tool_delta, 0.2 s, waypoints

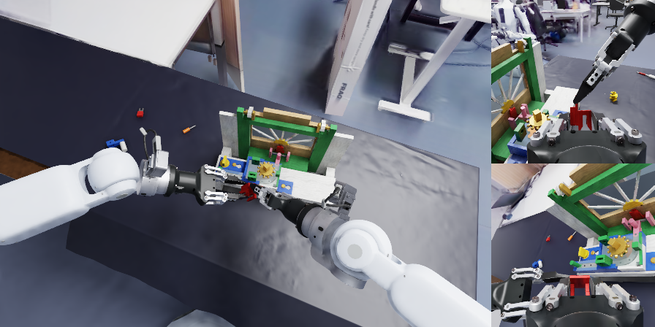R 28 685 273, -54 58 61, 74 67 3, 30. L -3 694 269, 89 44 4, 6 -2 -100, 34. Camera 898, 0 90 44, 100 0 0

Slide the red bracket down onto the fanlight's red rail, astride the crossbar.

R500500500500500500488 L500500500500500500509
